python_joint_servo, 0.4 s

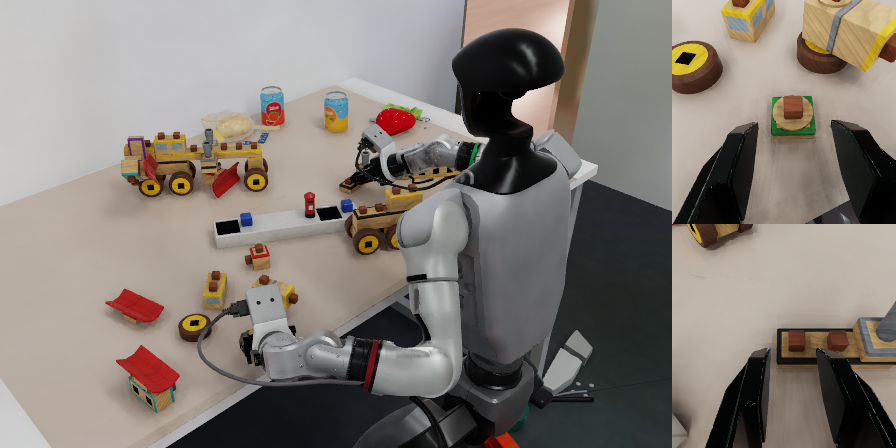R joints -51 -37 32 21 56 32 -9, 448 -124 43, 84 23 -50, 26 -97 0, 29. L joints 25 26 50 -16 -15 21 -68, 177 312 30, 82 -29 -49, -34 -94 -1, 46. Camera -525 738 754, 65 -54 -54, -64 -77 -1
right.servo_j([-0.891, -0.651, 0.560, 0.360, 0.983, 0.563, -0.157])
right.gripper.move(0.029)
left.servo_j([0.428, 0.452, 0.872, -0.279, -0.270, 0.371, -1.187])
left.gripper.move(0.046)

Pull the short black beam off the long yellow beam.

right.servo_j([-1.018, -0.523, 0.613, 0.724, 0.880, 0.421, -0.007])
right.gripper.move(0.028)
left.servo_j([0.338, 0.451, 0.765, -0.225, -0.205, 0.373, -1.121])
